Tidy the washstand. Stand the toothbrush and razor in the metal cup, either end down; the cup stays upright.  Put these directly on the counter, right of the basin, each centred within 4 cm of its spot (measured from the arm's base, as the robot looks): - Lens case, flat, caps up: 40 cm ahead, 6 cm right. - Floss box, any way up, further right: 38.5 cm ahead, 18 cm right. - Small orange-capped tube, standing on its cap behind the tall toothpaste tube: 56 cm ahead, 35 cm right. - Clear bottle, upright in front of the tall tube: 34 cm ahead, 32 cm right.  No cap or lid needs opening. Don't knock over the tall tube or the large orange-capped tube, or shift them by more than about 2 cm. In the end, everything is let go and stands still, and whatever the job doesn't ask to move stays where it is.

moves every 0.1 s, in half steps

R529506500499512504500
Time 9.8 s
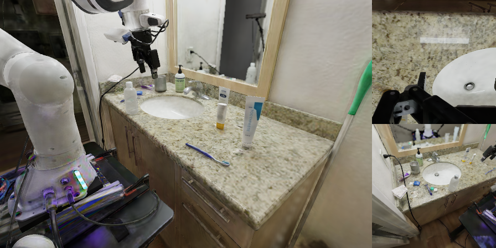C526 R464536433509598517437493577089e380449335

R556512499499524510500
R585516499498534514494
R603518503497540518494
R610518507497542520492
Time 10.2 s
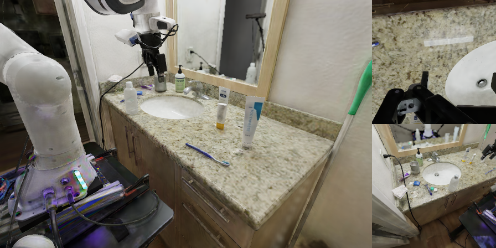C526 R472538431507599516447490584082e383446340

R613518512497544520500
R612520516499544520494
R612520516499544520500
R612518516499544520494
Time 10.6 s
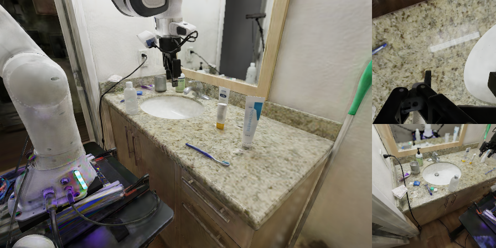C526 R486541431501599514466488593076e395439352

R612518514499544520500
R610518514499544520493
R609518511496544522500
R606516508496544524494
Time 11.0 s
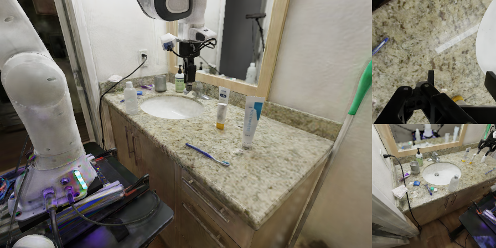C526 R503544431495599514490486598069e410437364

R604516508496544524500
R606514508496542524493
R606516508496538522500
R605516510496536522500
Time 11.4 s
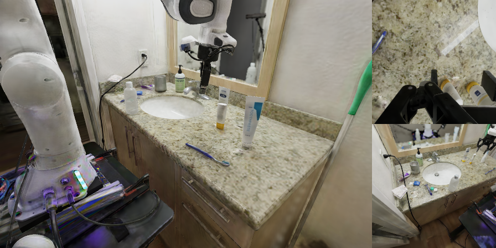C526 R517547431489598514510487599062e424439372

R603518510496536522500
R599520510496536522500
R576514510498528516500
R565516512497528518493
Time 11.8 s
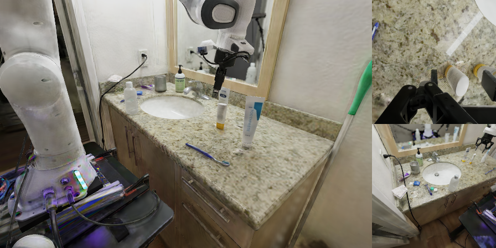C526 R530551431484598514525490596061e436444379

R555514511497528518493
R549512511497528518495
R543510508498526516500
R533510509496524515500
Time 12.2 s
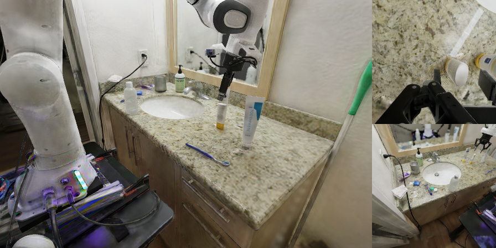C526 R536555432480597515537494593055e443447383

R523510508496524515500
R516510511496522514500
R512510509498522514500
R511510507498522514500
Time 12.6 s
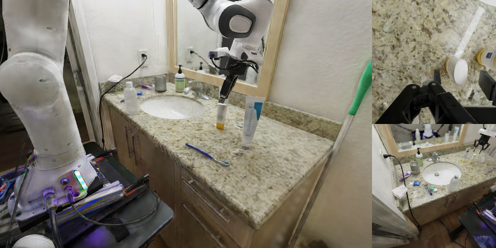C526 R537557432477596515545497589055e447450385

R509504505499518512500
R507500504500512508500
R505498505500508506500
R502496507500506506500
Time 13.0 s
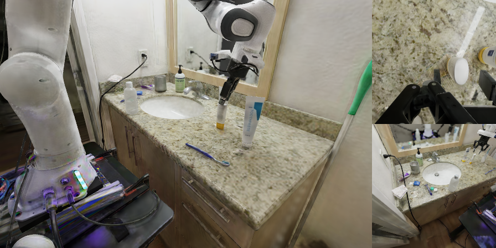C526 R538560432475596515549499587055e449451386

R502494507501506504500
R502492507501506504500
R502490507501506504500
R502490507501506504500
R502490507501506504500
R502490507501504504500
R502490507501504504500
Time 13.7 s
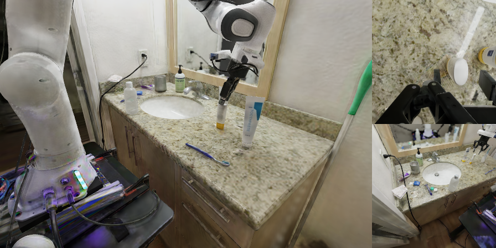C526 R538560433475596515550499587055e449451386

R503492505
R501494502
R501496502
R502496501
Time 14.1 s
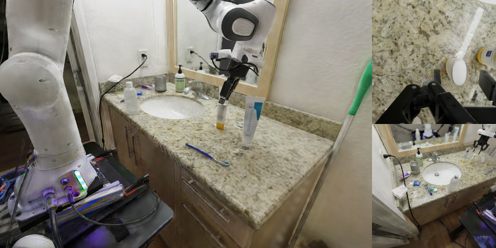C526 R538559433474595515550500586055e449452386

hold
hold
hold
hold
hold
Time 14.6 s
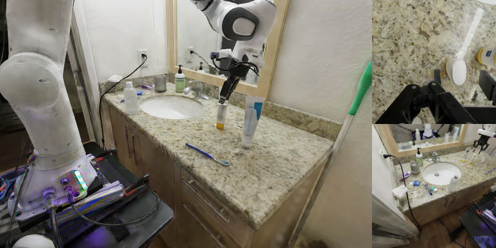C526 R538559433474595516551500586055e450452386

hold
hold
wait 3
R504516501
R506528502
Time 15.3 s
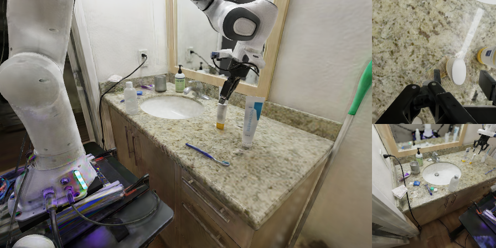C526 R538559433473595516551500586055e450452387

R508532502
R507534504
R507532506
R506524508
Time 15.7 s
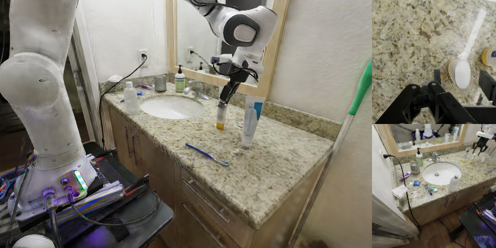C526 R538564433471595515552502586055e452454388

R504520507
R504520509502500494500
R502522509502500494500
R500520508502500494500
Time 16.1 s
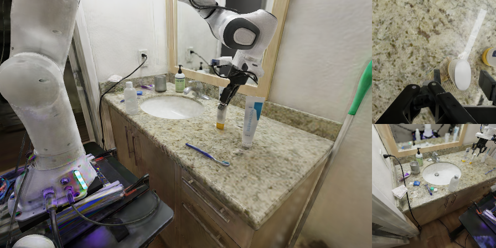C526 R538565433471594515552502585055e453454388

R498520508502498494500
R498520508502498494500
R498516508502498494500
R498512506502498494500
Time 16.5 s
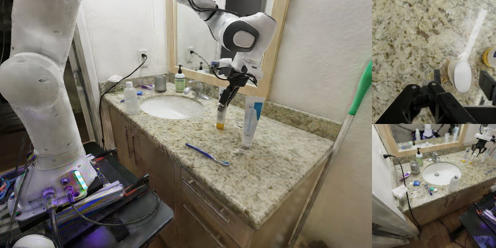C526 R538567434471594515552502585055e454455389

R498510506502498492500
R498508506502498492500
R496506505502498494460
R495506503502498494460
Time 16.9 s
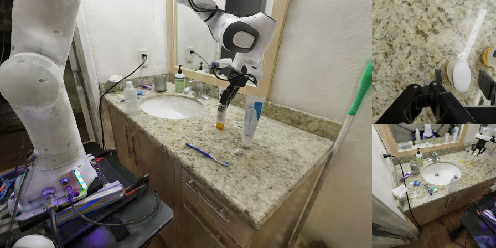C526 R538568434471595515552502585048e454455389

R495506503502498494460
R495506503502498494460
R495506503502498494466
R495506503502498494476
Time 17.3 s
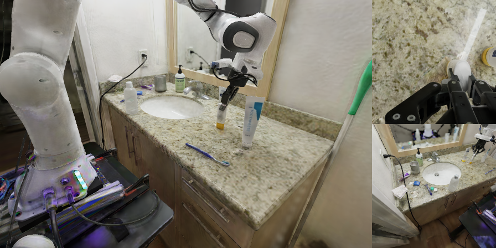C526 R538568434471595515552502585016e454455389

R495506503502498494485
R494506500501498496485
R494506500501498496485
R494506498
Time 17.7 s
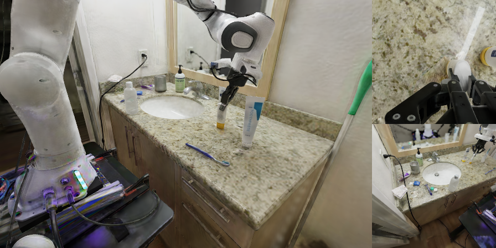C526 R538568434473595516552501585016e453455389

R494506498
R494506498
R494506498
R494506498
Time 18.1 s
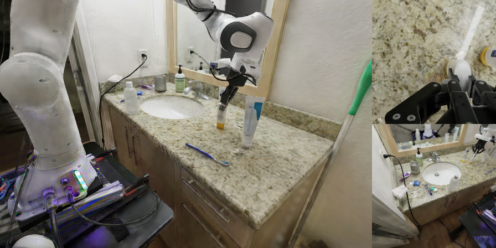C526 R538568434474595516553500585016e452454388

R496506499
R496506499
R496506499
R496506499
R496506499
R496506499
R496506499
R502464499500490500490
R511422497498482499490
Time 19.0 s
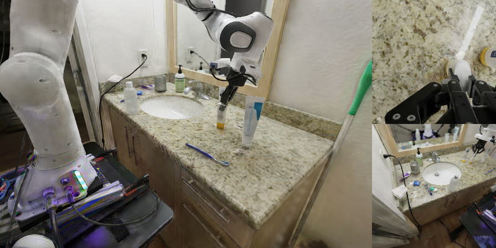C526 R538567435474595516551499586016e452454388

R531418492498478499490
R549422487496476501490
R566442479494474500490
R576462473494474500490
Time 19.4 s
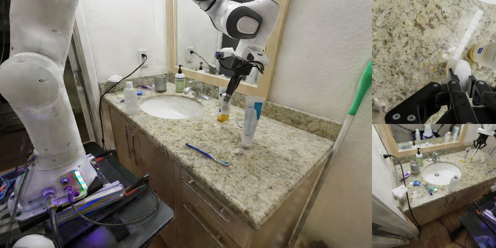C526 R543557435475596515542497591016e453455388

R589482462493472502490
R600492455493470502490
R603494449493468504490
R599494436493468504490
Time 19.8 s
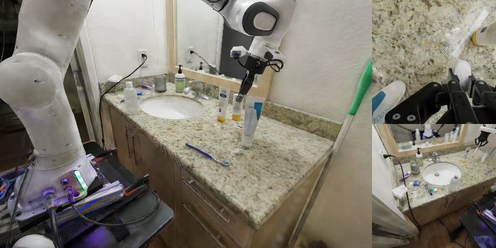C526 R553556431474596512531497595016e460460389

R593492426493466504490
R584490419493466504490
R572496412495466505490
R559504413495466505490
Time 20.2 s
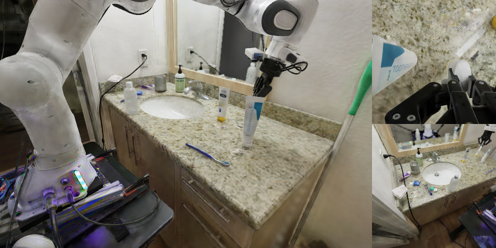C526 R565557419472596506514497599016e469469388

R547508418495468505490
R534506435495476505490
R522512456495480505490
R514516473495484505490
